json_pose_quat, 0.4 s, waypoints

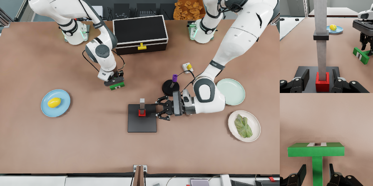R 409 -171 41, 0 -2 -100, 33 -95 1, 50. L 651 84 168, -1 -91 -42, -100 1 0, 50. Camera 820 19 943, -33 -1 -94, 0 100 -1
{"right": {"position": [0.409, -0.171, 0.041], "rotation": [0.008, 0.986, 0.165, -0.002], "gripper": 0.050}, "left": {"position": [0.651, 0.084, 0.168], "rotation": [0.382, 0.593, -0.599, 0.380], "gripper": 0.050}}

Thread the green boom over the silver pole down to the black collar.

{"right": {"position": [0.413, -0.168, 0.020], "rotation": [0.003, 0.986, 0.164, 0.007]}}
